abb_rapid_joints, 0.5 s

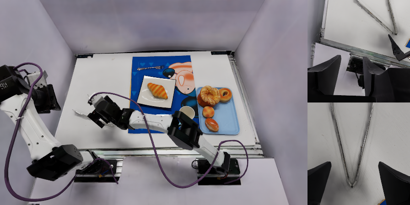R joints 69 135 110 -8 13 7, 254 283 110, 49 69 -53, 82 -57 2, 84. L joints 37 77 97 -87 9 20, 198 435 287, 40 11 -91, 27 -96 1, 39. Camera -110 -1 898, 48 2 -88, 0 -100 -2
T_ROB_R: MoveAbsJ [69.4,135.0,110.3,-7.8,12.8,6.8], vmax, fine, tool0;
T_ROB_R: g_MoveTo 84.0;
T_ROB_L: MoveAbsJ [37.2,76.8,96.8,-87.2,9.2,20.2], vmax, fine, tool0;
T_ROB_L: g_MoveTo 38.8;

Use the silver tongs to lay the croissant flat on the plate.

T_ROB_R: MoveAbsJ [69.5,133.7,110.4,-8.6,12.8,7.5], vmax, fine, tool0;
T_ROB_R: g_MoveTo 84.4;
T_ROB_L: g_MoveTo 39.6;
